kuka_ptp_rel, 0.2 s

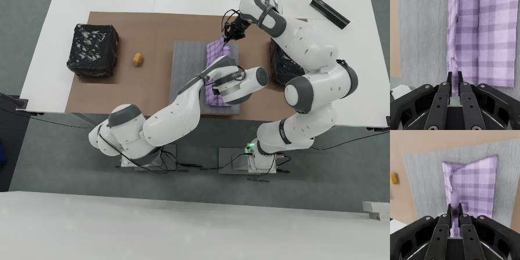R joints -6 1 23 -111 29 115 10, 526 -126 238, -5 45 -89, -6 -89 -44, 12. L joints 37 -35 -100 -99 -10 94 -55, 226 -84 196, 23 38 -89, 2 -92 -39, 12. Camera -221 8 1101, 25 1 -97, 5 -100 0

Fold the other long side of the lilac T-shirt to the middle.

R: PTP_REL {A1 -0.51, A2 0.08, A3 -0.86, A4 -3.60, A5 4.13, A6 2.70, A7 -4.39}
R: GRIP(0.0)
L: PTP_REL {A1 2.93, A2 -1.85, A3 -2.75, A4 1.98, A5 0.03, A6 -1.53, A7 0.15}
L: GRIP(0.0)
